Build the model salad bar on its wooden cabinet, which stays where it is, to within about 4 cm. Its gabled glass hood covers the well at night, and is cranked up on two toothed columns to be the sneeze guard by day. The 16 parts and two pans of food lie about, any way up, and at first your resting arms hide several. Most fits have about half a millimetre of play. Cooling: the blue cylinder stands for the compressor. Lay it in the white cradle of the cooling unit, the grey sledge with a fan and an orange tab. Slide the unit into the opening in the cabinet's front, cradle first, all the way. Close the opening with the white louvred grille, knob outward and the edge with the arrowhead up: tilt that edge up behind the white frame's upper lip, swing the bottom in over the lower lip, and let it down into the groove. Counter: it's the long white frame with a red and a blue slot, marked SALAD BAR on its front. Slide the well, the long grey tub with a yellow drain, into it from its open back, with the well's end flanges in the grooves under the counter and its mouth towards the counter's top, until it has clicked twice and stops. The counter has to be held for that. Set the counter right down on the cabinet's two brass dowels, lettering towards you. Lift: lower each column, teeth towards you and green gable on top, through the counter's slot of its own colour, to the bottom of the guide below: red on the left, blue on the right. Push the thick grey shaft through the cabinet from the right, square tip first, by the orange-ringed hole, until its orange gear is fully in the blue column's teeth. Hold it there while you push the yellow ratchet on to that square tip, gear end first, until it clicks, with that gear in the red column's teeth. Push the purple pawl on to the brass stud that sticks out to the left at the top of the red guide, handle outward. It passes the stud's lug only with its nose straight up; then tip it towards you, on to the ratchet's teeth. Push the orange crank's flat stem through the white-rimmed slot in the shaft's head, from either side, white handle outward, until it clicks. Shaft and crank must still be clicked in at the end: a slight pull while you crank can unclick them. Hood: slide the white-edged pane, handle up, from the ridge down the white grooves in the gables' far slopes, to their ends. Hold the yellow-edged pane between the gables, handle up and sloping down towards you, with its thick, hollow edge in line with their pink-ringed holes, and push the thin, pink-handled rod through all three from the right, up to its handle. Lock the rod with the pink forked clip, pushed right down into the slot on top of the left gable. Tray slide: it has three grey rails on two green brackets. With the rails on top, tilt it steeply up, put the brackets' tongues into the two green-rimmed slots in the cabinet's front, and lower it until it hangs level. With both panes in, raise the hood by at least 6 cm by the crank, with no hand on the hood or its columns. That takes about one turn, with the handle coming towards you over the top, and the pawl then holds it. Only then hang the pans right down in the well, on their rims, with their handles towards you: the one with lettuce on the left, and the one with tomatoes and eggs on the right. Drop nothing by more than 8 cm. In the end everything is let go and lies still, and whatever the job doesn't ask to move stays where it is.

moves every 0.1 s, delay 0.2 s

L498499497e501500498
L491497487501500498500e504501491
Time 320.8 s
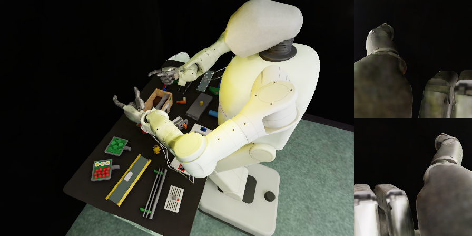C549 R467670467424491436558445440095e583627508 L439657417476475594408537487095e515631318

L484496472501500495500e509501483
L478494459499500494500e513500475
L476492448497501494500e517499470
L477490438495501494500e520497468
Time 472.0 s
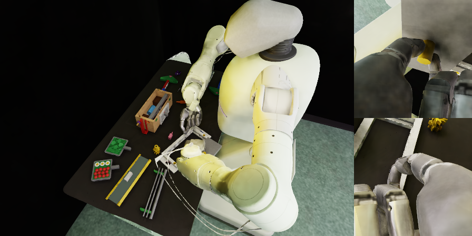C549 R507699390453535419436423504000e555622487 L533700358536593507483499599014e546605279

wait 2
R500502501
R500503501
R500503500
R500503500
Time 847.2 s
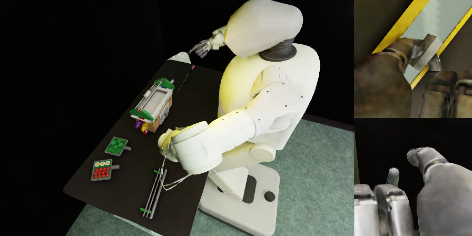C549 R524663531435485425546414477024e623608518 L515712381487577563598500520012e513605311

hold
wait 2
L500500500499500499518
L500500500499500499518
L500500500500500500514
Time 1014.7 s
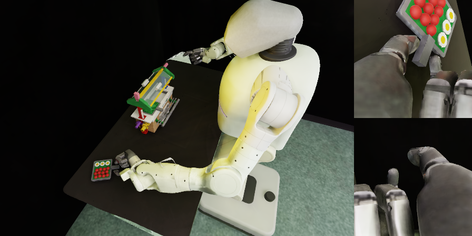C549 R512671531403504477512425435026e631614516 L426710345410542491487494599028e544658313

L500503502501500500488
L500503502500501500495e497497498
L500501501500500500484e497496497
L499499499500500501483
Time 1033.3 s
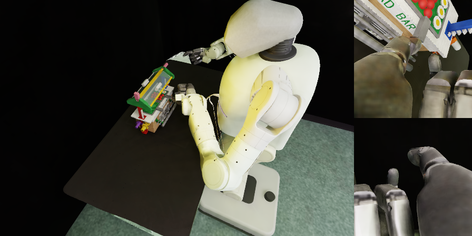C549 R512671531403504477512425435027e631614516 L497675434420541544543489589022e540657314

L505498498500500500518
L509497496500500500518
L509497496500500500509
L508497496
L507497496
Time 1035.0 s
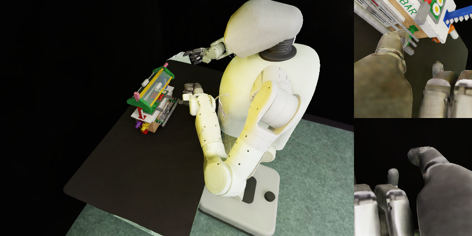C549 R512671531403504477512425435027e631614516 L506671431420542544543489589055e541654309

L503499498
L503499498
L503499498
L503499499e496495497
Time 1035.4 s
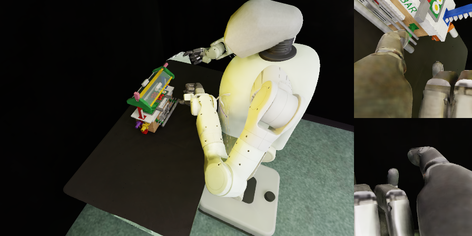C549 R512671531403504477512425435027e631614516 L507670430420542544543488589055e541654308

L503499499e495495498
L502498499
hold
hold
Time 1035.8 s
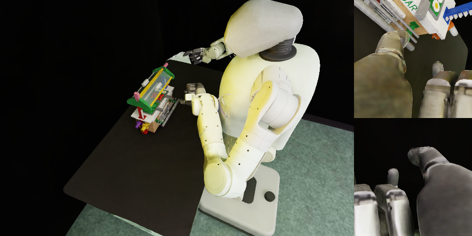C549 R512671531403504477512425435027e631614516 L508670430420542544543489590055e540653307

hold
hold
hold
hold
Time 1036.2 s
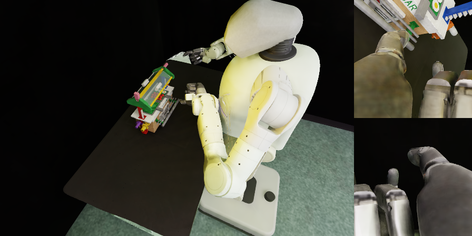C549 R512671531403504477512425435027e631614516 L508670430420542544543489590055e540653307

hold
hold
hold
hold
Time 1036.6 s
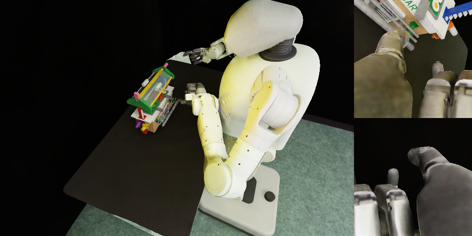C549 R512671531403504477512425435027e631614516 L508670430420542544543489590055e540653307

hold
hold
hold
hold
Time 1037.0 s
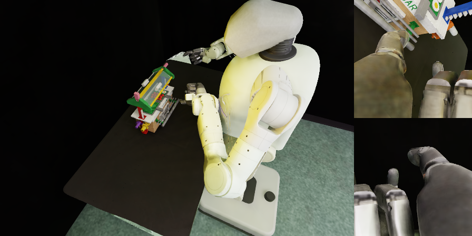C549 R512671531403504477512425435027e631614516 L508670430420542544543489590055e540653307

done
